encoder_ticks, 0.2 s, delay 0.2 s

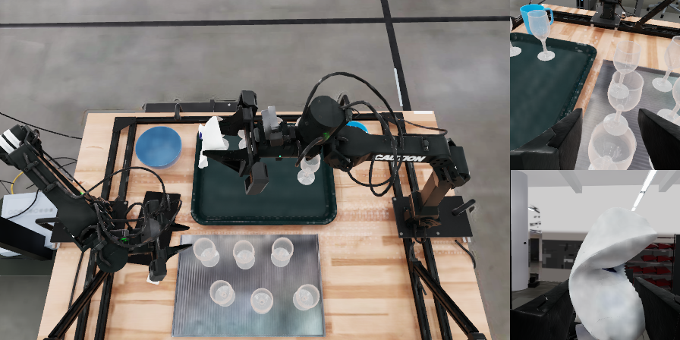R joints -1 102 106 11 -8 1, -12 87 536, -12 96 24, 99 11 2, 40. L joints -44 57 37 -20 -49 -36, -95 180 222, 18 -88 -43, -97 -23 5, 39. Camera -302 4 1047, 42 1 -91, -1 -100 -1
2042,3206,3249,2172,1955,2060,40,1543,2693,2467,1822,1488,1642,39

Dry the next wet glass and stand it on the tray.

2042,3206,3249,2172,1955,2060,35,1434,2801,2356,1949,1411,1542,40
